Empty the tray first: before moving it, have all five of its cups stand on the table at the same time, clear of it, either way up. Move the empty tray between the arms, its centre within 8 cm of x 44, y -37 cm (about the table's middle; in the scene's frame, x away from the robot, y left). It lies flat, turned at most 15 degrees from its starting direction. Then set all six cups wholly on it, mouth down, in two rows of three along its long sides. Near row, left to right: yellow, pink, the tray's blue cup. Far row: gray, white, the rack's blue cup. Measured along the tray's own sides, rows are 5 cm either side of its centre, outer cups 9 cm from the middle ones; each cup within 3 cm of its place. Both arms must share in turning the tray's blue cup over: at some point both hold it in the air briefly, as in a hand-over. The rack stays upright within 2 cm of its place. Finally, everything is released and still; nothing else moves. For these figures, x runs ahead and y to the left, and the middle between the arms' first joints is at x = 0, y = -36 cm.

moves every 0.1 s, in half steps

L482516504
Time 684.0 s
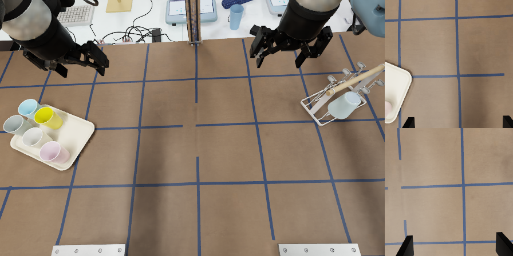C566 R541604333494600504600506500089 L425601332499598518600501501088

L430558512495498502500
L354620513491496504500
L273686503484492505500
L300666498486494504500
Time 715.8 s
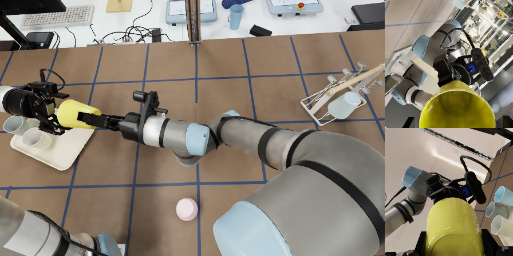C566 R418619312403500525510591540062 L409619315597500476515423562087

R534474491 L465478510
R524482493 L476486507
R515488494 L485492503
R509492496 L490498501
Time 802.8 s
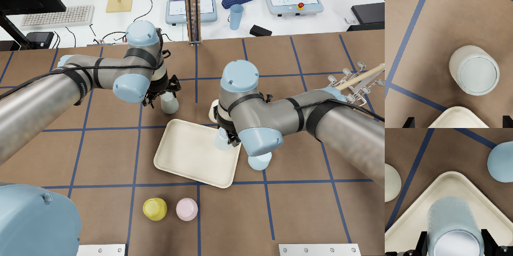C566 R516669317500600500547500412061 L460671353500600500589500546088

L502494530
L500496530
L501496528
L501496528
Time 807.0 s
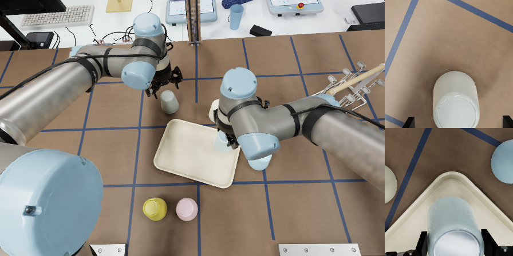C566 R516675316500600500547500412061 L461676366500600500588500547088

R501544498 L501540498
R501544498 L501538498
R501538498 L501538498
R501532498 L501538498
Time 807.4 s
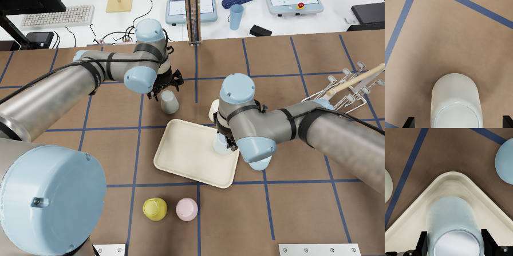C566 R516680316500600500547500412061 L462680366500600500588500547088

R500528500 L501534498
R500524500 L499530497
R500516500498500499527 L499524497500500500460
R501512498498500499527 L499516497500500500460
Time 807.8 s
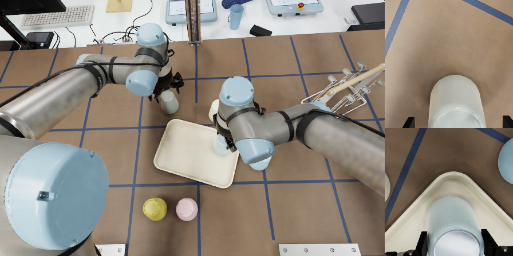C566 R516682316500600500547500412061 L462684366500600500588500547087

R501508498498500499527 L499512497500500500460
R501504498500500500527 L501508498
R501504498500500500521 L501506498500500500460
R500502500500500500505 L501506498500500500460
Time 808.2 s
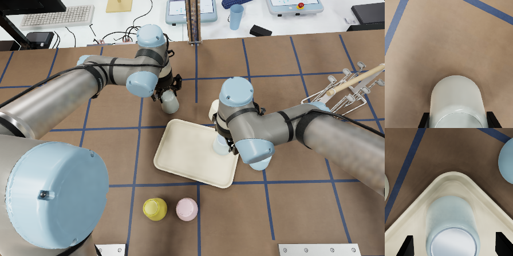C566 R516683316500600500547500412088 L462684366500600500588500547060

R500480500 L500482496500500500460
R501456503 L501460494498500499460
R498430529 L508434468
R495408554 L517408448
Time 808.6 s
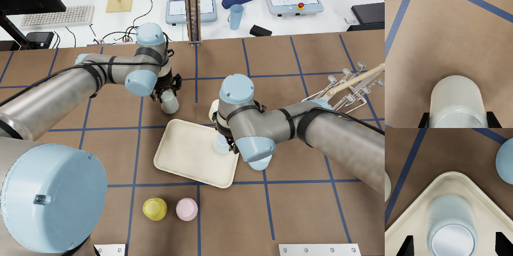C566 R516679317500600500547500412088 L462681365500600499588500547060

R492402585 L527400421
R492400607 L535402394
R490404618 L539406382
R490410622 L540410376
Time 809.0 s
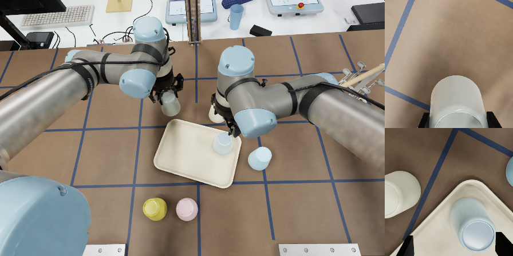C566 R515668329500600500547500412088 L465669354500600499588500547060

R491422609 L536422388
R494434595 L530434403
R495460572 L523460424
R497484555 L518484442
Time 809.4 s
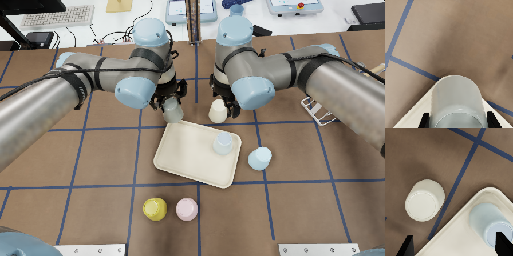C566 R514660340500600500547500412088 L469662342500600499588500547060

R498504542 L515502456
R497516535 L513512464
R498516524 L510512474
R498516524 L508514477
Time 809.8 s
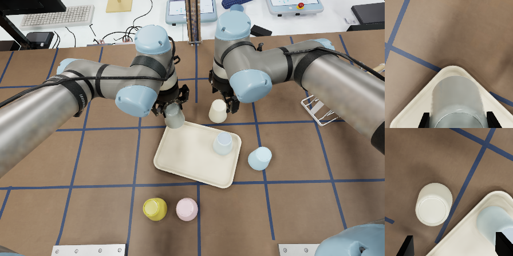C566 R514662345500600500547500412088 L470663338500600499588500547060

R497516521 L507514479
R498516520 L508514481
R498516520 L508512481
R499516518 L507512483
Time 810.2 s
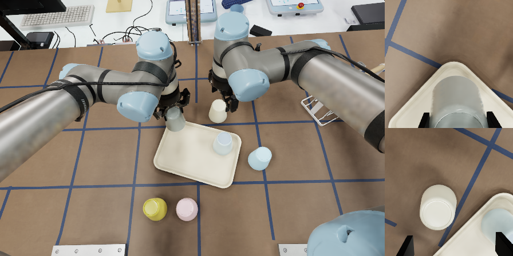C566 R513664347500600500547500412088 L471665335500600499588500547060

R499514518 L507512483
R500512516 L506510485
R500508513 L507506488
R499508511 L506506489
